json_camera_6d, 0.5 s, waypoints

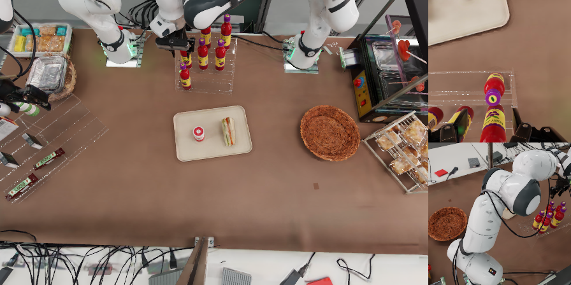R -148 -391 963, 0 31 95, -100 -8 2, 61. Camera 1042, 1 -32 -95
{"arm": {"position": [-0.148, -0.391, 0.963], "rotation": [-0.088, 0.946, -0.312, -0.996, -0.085, 0.024], "gripper": 0.061}}

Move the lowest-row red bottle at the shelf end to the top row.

{"arm": {"position": [-0.148, -0.367, 1.028], "rotation": [-0.090, 0.945, -0.314, -0.996, -0.086, 0.024], "gripper": 0.061}}
